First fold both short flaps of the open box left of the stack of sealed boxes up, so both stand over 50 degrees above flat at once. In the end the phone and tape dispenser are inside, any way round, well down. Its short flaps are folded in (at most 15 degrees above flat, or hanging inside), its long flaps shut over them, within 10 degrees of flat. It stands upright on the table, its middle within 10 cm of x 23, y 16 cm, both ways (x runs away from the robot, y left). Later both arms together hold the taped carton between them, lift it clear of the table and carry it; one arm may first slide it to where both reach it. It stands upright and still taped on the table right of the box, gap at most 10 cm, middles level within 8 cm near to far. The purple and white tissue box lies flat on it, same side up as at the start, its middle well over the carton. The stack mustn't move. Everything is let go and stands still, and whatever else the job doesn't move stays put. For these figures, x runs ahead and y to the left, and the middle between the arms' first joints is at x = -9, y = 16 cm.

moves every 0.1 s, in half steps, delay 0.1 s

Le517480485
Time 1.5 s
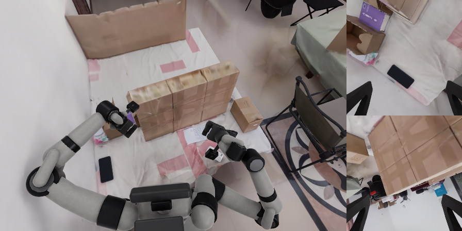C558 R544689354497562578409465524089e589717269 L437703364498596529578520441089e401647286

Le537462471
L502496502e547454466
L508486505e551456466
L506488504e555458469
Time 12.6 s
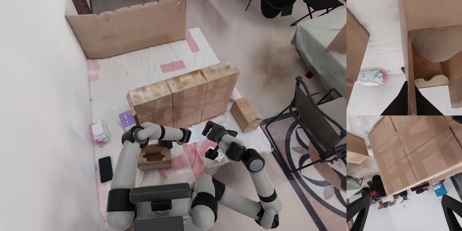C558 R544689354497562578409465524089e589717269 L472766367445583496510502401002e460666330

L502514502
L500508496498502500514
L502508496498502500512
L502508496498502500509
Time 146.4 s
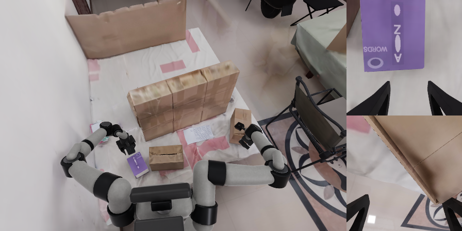C558 R609776376512599512572483567090e591680299 L425781361506593464414487450045e396687312

R430510492497492506500
R430510496497492506500
R428510498497490506500
R428510502497490506500
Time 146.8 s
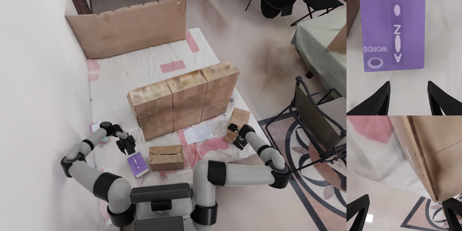C558 R599776376512599512569483570090e591679299 L425781361506593464414487450045e396687312

R446510501497492506500
R468510501499496506500
R488506495
R495502490
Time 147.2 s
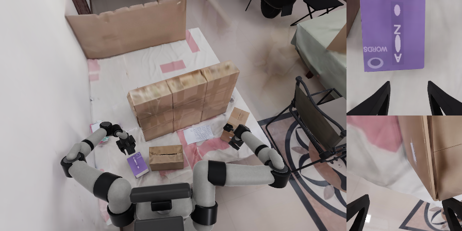C558 R595776376511599513568483572090e591679299 L425781361506593464414487450045e396687312

R497480490
R497456492
R502440498
R506436501
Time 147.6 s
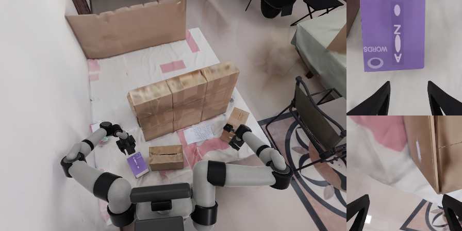C558 R594771375508599513567485573090e590675297 L425781361506593464414487450045e396687312

R510422505
R511406515498500500500
R532438551503484492500
R550484575507470489500
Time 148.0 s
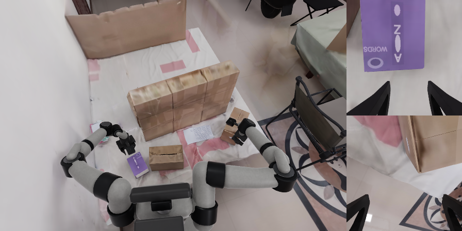C558 R596757378509599513565484575090e590671295 L425781361506593464414487450045e396687312

R555530581503468490500
R551546579499468492500
R549542588503466492500
R550538591503466492500
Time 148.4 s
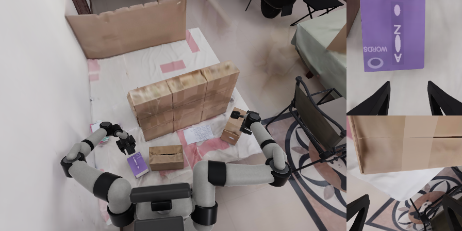C558 R610759399515596523539473588090e590682303 L425781361506593464414487450045e396687312

R538536568500474496500
R520534548500482498500
R517528542500482498500
R520524546500482498500
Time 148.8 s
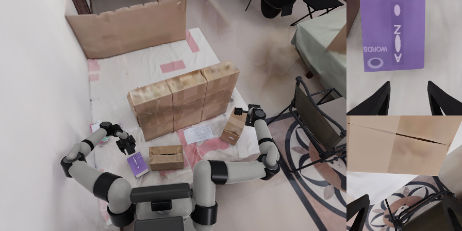C558 R618763412515595529522469592090e588694312 L425781361506593464414487450045e396687312

R517530532498490498500
R502532526500494500500
R496532524500492502500
R506530523500494500500
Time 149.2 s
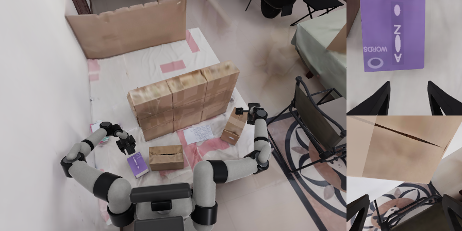C558 R622769417515594529514469594090e583702319 L425781361506593464414487450045e396687312

R505516514
R489506511
R489496509
R497494506
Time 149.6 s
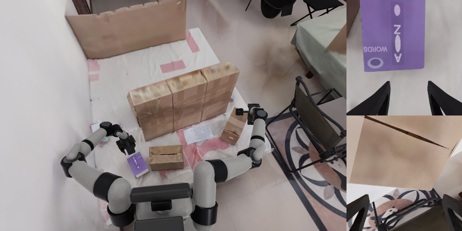C558 R623772418515595529513469594090e579704323 L425781361506593464414487450045e396687312

R500496504
hold
R498498504
R498500502
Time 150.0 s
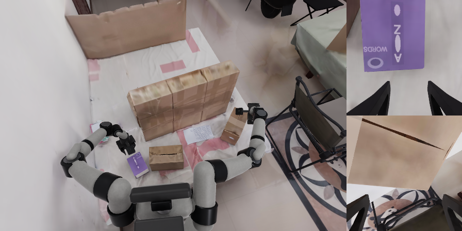C558 R622771419515594529513469594090e579704323 L425781361506593464414487450045e396687312

hold
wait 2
R504502502502498496500
R505502506506494495500
R504520502504496496500
